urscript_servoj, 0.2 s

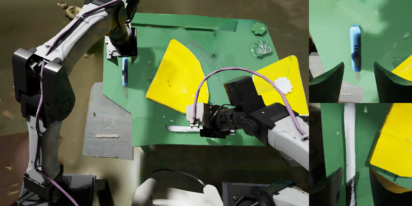R joints 27 79 38 -27 -32 -60, 210 -133 46, 5 62 -78, 100 3 9, 44. L joints -22 134 118 -67 -4 -28, 421 139 57, 14 2 -99, 11 -99 0, 49. Camera 54 2 723, 31 4 -95, 5 -100 -2
servoj([0.4655, 1.3798, 0.6714, -0.4740, -0.5610, -1.0512]) # right
rq_move(127) # right
servoj([-0.3761, 2.3362, 2.0596, -1.1655, -0.0724, -0.4823]) # left
rq_move(112) # left

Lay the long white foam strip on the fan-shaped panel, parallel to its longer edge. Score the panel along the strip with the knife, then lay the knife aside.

servoj([0.4634, 1.4204, 0.6677, -0.4698, -0.5393, -1.0310]) # right
servoj([-0.3506, 2.4185, 2.1221, -1.2182, -0.0058, -0.4528]) # left
rq_move(115) # left
